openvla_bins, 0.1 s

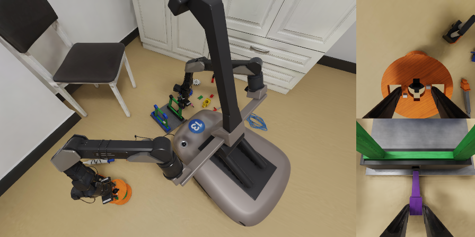R 41 -100 1282, -11 61 78, -66 -64 40, 21. L -352 401 831, 16 47 87, -35 -80 49, 52. Camera 1061, 0 -53 -85

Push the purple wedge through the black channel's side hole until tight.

127 127 128 130 130 127 0 127 129 128 126 126 129 27
